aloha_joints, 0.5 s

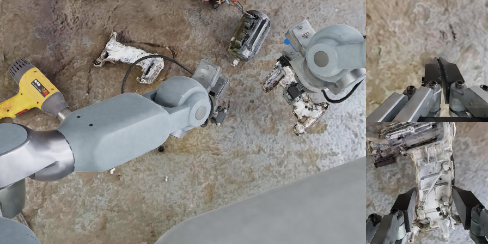R joints -6 31 -81 98 111 -30 36, 290 -294 72, 0 0 -100, 21 -98 0, 43. L joints 15 -80 77 -70 -90 33 -23, 328 -117 10, 6 -29 -95, -73 -66 16, 3. Camera 106 40 1189, 19 -7 -98, -33 -94 0
[0.269, -1.389, 1.337, -1.216, -1.571, 0.581, -0.406, 0.03, -0.113, 0.541, -1.407, 1.716, 1.932, -0.532, 0.624, 0.42]

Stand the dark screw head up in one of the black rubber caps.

[0.273, -1.201, 1.382, -1.443, -1.417, 0.397, -0.409, 0.00, -0.129, 0.684, -1.382, 1.696, 2.037, -0.490, 0.754, 0.00]
